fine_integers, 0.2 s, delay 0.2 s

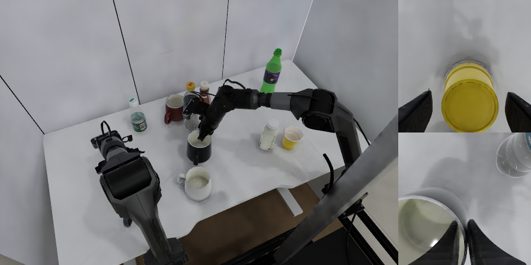R 360 44 118, 22 21 -95, 67 -74 -1, 8. L 365 349 79, 25 3 -97, 13 -99 1, 69. Camera -176 293 921, 54 -24 -81, -40 -92 0
36039,4365,11789,-27984,-10703,-4279,776,36492,34927,7852,-30998,-1965,-4018,6920

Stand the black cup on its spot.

33251,-827,11792,-28841,-8947,-4427,0,36481,34920,7839,-31006,-1967,-3996,6996
